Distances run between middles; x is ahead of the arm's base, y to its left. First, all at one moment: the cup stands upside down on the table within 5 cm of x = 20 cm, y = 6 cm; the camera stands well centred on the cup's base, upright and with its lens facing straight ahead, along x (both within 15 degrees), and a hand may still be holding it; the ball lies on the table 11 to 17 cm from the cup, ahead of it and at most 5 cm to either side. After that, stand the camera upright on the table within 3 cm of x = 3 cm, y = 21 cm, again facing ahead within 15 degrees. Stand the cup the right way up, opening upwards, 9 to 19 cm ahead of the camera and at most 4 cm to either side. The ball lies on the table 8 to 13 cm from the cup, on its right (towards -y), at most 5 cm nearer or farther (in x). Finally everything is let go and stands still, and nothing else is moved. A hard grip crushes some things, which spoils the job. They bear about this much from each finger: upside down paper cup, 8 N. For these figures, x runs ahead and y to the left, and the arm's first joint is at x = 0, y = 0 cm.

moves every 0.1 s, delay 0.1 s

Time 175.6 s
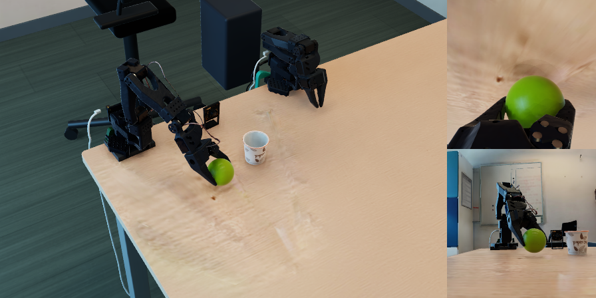C543 R496742486547583469445500416056

R503506507498496498490
R503508503498497498490
R503508500
R504502499498499498525
R502500500499499499525
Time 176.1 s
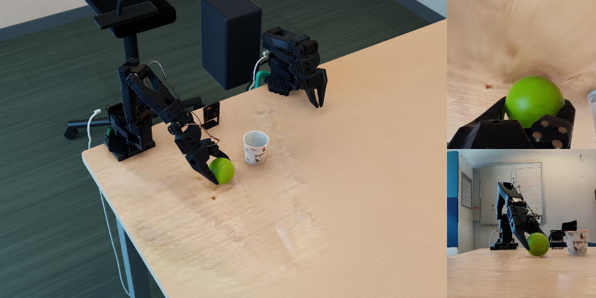C543 R497745489551581470449500414059

R502498500499499499518
R503498500
R503498499
R503497500
R502497500
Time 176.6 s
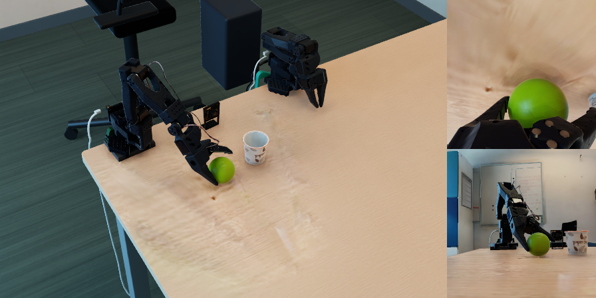C543 R497746489550581470449500414080

R502498500
R502498499
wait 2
R498490497500502499500
R496482495500503500500
R496472495
R498464497
R495467497500503499500
R491473496500504499500
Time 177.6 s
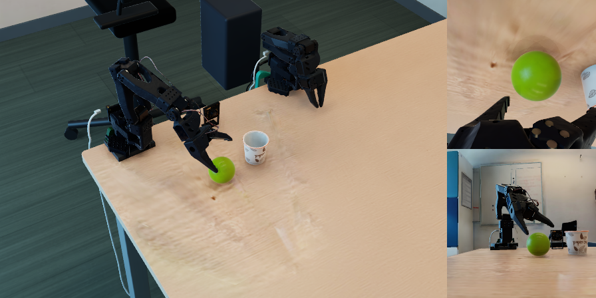C543 R496734489550581470448500414080

R484479494500507499500
R478481493500510499500
R481487494500509500500
R487491495500506499500
R492496498501504500500
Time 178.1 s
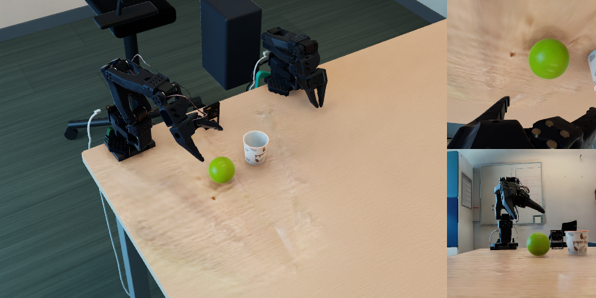C543 R489725486548580464440500420080

R496498499
R498499499
R498499499
R498499499
R498499499
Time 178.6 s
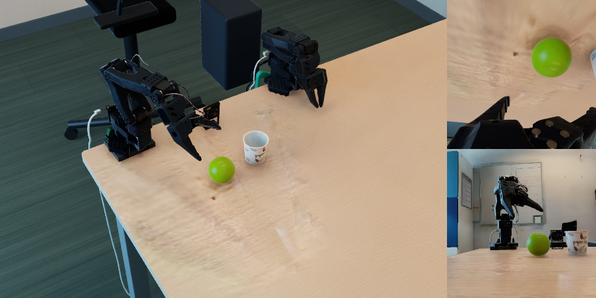C543 R488724486547580463438500421080

hold
hold
hold
hold
hold
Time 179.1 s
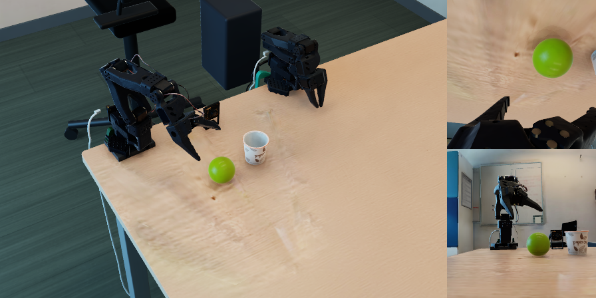C543 R488724486546580463438500422080

hold
hold
hold
hold
hold
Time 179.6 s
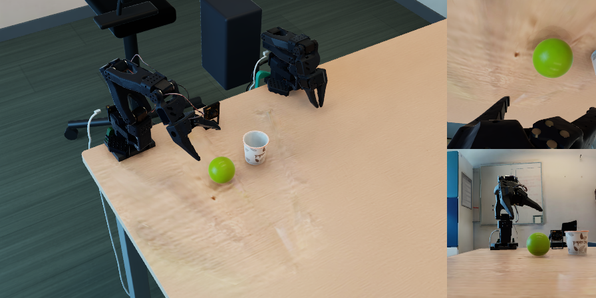C543 R488724486546581463438500422080

hold
hold
hold
hold
hold
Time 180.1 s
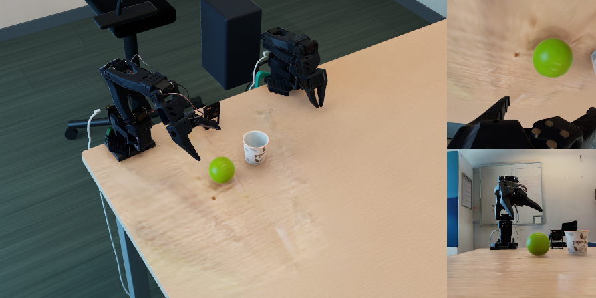C543 R488724486546581463438500422080

done
